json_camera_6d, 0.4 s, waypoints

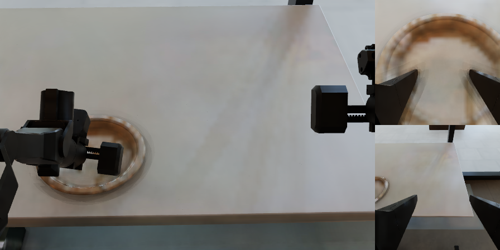R 255 -26 681, -2 -8 100, 100 -1 2, 86. L -214 68 974, 9 14 99, 99 11 -10, 86. Camera 733, 0 -73 -68
{"right": {"position": [0.255, -0.026, 0.681], "rotation": [-0.004, -0.996, -0.084, 1.000, -0.006, 0.023], "gripper": 0.086}, "left": {"position": [-0.214, 0.068, 0.974], "rotation": [0.123, -0.984, 0.132, 0.988, 0.110, -0.104], "gripper": 0.086}}

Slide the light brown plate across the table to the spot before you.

{"right": {"position": [0.255, -0.026, 0.681], "rotation": [-0.004, -0.996, -0.084, 1.000, -0.006, 0.023], "gripper": 0.086}, "left": {"position": [-0.187, 0.071, 0.977], "rotation": [0.120, -0.981, 0.153, 0.988, 0.104, -0.111], "gripper": 0.086}}
